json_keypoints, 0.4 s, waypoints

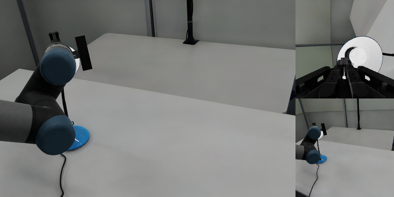R 601 107 379, 63 74 -25, -16 -19 -97, 1. Camera 11 -633 747, 68 50 -53, 54 -84 -10
{"arm": {"points": [525.0, 18.6, 408.6, 602.5, 108.9, 389.2, 599.1, 104.8, 368.6]}}

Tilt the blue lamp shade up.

{"arm": {"points": [536.4, 32.1, 423.4, 613.7, 122.2, 403.3, 610.5, 118.3, 383.7]}}
